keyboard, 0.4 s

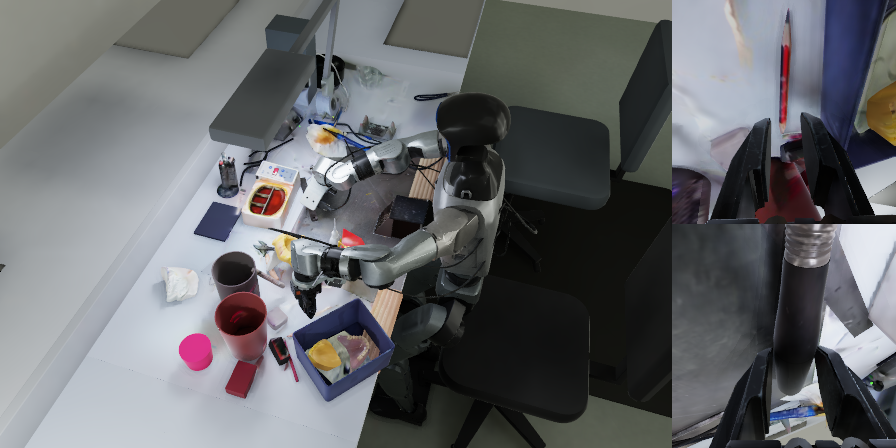R -42 1109 1095, -8 86 50, -86 -32 41, 26. L -68 1070 657, 1 97 -25, 39 -24 -89, 18. Camera 1125, 0 76 65, 100 0 0

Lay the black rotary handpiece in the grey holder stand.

R> d1 r8 x26 L> x1
